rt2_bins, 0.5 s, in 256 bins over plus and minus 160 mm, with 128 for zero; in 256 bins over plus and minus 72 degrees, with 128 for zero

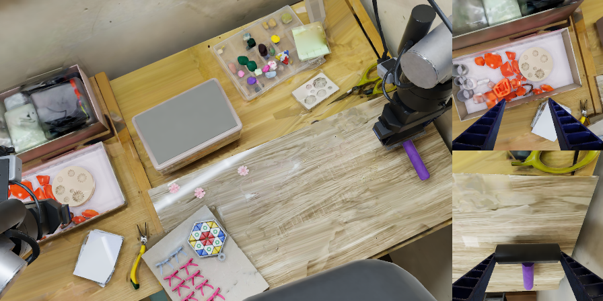R 300 -402 35, -17 -2 -99, 9 -100 1, 90. L 367 303 112, 34 -5 -94, -17 -99 -1, 64. Camera 181 19 957, 21 -7 -97, -32 -95 0

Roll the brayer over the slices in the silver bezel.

0 110 212 149 128 132 126 68 128 128 128 128 128 128 98
